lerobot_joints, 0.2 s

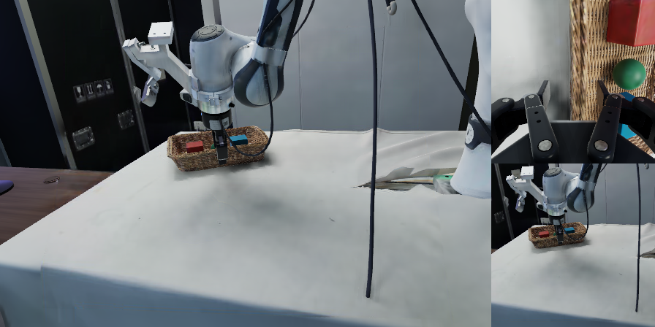R joints 14 33 -22 -122 -29 163 -4, 607 -115 46, 18 -36 -92, 41 -82 40, 55. Camera 273 653 350, 30 -88 -38, -95 -29 -9
{"j1.pos": 14.4, "j2.pos": 33.3, "j3.pos": -22.3, "j4.pos": -121.6, "j5.pos": -29.1, "j6.pos": 162.6, "j7.pos": -3.9, "grip.pos": 63}

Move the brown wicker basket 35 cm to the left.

{"j1.pos": 14.0, "j2.pos": 33.5, "j3.pos": -21.9, "j4.pos": -121.5, "j5.pos": -28.9, "j6.pos": 163.0, "j7.pos": -4.1, "grip.pos": 18}
